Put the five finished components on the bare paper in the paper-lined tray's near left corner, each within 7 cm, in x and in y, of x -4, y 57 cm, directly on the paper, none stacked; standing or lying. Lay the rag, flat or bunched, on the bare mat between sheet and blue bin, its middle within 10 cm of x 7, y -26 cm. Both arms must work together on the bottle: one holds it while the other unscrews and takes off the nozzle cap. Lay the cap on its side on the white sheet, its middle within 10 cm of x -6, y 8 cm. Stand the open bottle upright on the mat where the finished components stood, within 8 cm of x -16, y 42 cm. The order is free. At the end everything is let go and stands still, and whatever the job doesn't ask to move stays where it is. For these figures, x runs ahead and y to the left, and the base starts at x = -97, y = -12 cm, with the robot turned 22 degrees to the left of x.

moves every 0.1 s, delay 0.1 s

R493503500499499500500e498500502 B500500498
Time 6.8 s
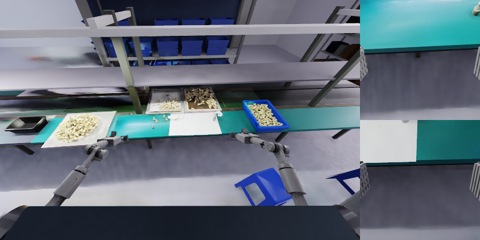C547 R604684389497566575600500503082e610632254 L391689385500568573600499500083e388632251 E500547

R472507504498495499500e493501508
R444516505496489499500e487500516
R416521503495483498500e481500523 L498499501
R394524498494477496500e476498528
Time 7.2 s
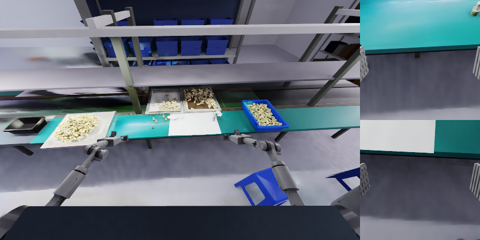C547 R588691389490571570599499515082e607632258 L391689385500568573600499500082e388632251 E500547

R379523491494472493500e472496534
R372519482495468490500e468493537
R372516472497464488500e466490538
R381512464500462484500e465486538
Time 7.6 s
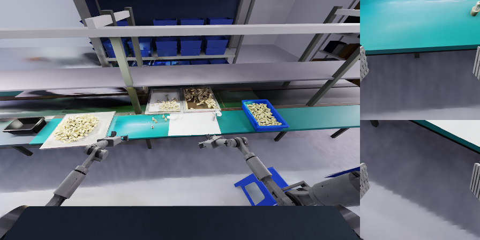C547 R539703381473580554582491556082e596630272 L391689385500568573600499500082e388632251 E500547

R397510460503461481500e464483537
R416506463507461479500e465481535
R437505469510462477500e466479532
R455502479512465476500e468478529
